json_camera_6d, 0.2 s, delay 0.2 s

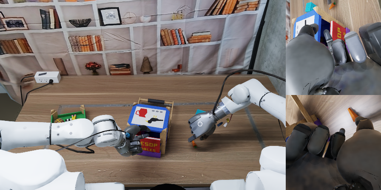R 246 201 1106, -3 46 89, 99 -8 7, 32, tips -61 -143 232, -59 -185 231, -28 -136 138, -7 -141 132, 7 -152 120. L 20 153 969, 91 -12 40, -15 80 58, 16, tips -61 154 218, -61 178 218, -32 148 126, -15 158 120, 5 162 111. Camera 963, -1 -73 -68
{"right": {"position": [0.246, 0.201, 1.106], "rotation": [-0.107, -0.885, 0.453, 0.994, -0.084, 0.072], "gripper": 0.032, "thumb": [-0.061, -0.143, 0.232], "index": [-0.059, -0.185, 0.231], "middle": [-0.028, -0.136, 0.138], "ring": [-0.007, -0.141, 0.132], "little": [0.007, -0.152, 0.120]}, "left": {"position": [0.020, 0.153, 0.969], "rotation": [0.388, 0.586, -0.711, -0.153, 0.802, 0.578], "gripper": 0.016, "thumb": [-0.061, 0.154, 0.218], "index": [-0.061, 0.178, 0.218], "middle": [-0.032, 0.148, 0.126], "ring": [-0.015, 0.158, 0.120], "little": [0.005, 0.162, 0.111]}}

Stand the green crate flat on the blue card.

{"right": {"position": [0.246, 0.201, 1.106], "rotation": [-0.107, -0.885, 0.452, 0.994, -0.084, 0.071], "gripper": 0.034, "thumb": [-0.061, -0.143, 0.232], "index": [-0.059, -0.185, 0.231], "middle": [-0.028, -0.136, 0.138], "ring": [-0.007, -0.141, 0.132], "little": [0.007, -0.152, 0.120]}, "left": {"position": [0.003, 0.123, 0.922], "rotation": [0.183, 0.754, -0.630, -0.365, 0.648, 0.669], "gripper": 0.019, "thumb": [-0.061, 0.154, 0.218], "index": [-0.060, 0.178, 0.218], "middle": [-0.032, 0.148, 0.125], "ring": [-0.015, 0.158, 0.120], "little": [0.005, 0.162, 0.111]}}
